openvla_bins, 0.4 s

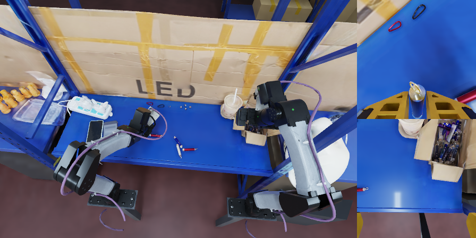R 293 6 777, 0 11 99, 100 8 -1, 93. L -164 15 1005, 6 -22 97, 76 64 10, 12. Camera 967, 2 -53 -85

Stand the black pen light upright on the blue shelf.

128 128 128 128 128 128 255 94 118 140 166 150 43 0
